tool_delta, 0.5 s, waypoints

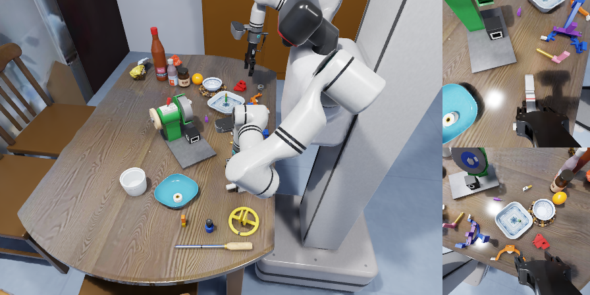R 118 662 1165, -10 99 -2, -21 -1 98, 64. L 45 772 634, -5 98 20, 96 -1 28, 40. Camera 807, -1 71 70, 100 1 0

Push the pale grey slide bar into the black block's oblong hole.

R500500500500500500500 L501500515500500500499
